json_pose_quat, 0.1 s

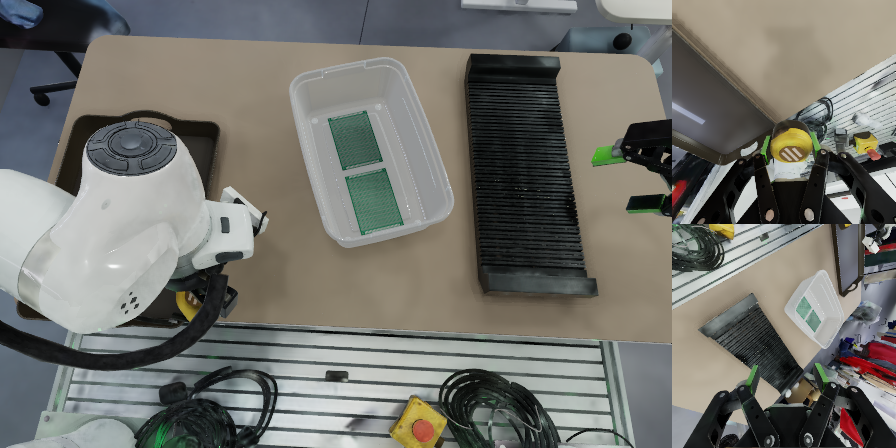R 403 -326 259, 26 49 -83, 40 73 55, 83. L 259 211 95, -19 9 -98, -48 -88 1, 64. Camera 154 4 741, 34 1 -94, 6 -100 0
{"right": {"position": [0.403, -0.326, 0.259], "rotation": [0.069, 0.235, 0.929, 0.279], "gripper": 0.083}, "left": {"position": [0.259, 0.211, 0.095], "rotation": [0.022, -0.963, 0.248, 0.103], "gripper": 0.064}}

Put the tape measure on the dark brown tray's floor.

{"right": {"rotation": [0.069, 0.234, 0.929, 0.279]}, "left": {"position": [0.281, 0.237, 0.095], "rotation": [0.023, -0.963, 0.248, 0.103], "gripper": 0.023}}
